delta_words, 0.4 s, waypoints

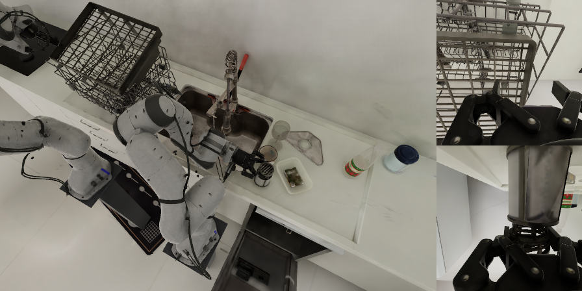R 222 1023 461, 87 9 -48, 48 1 88, 66. L -765 732 982, 22 87 44, -88 -2 47, 89. Camera 1370, 0 86 51, 100 0 0

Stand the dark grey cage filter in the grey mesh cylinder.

R right 4 down 11 away 3 ccw 1 tipright 1 close 41 L open 1
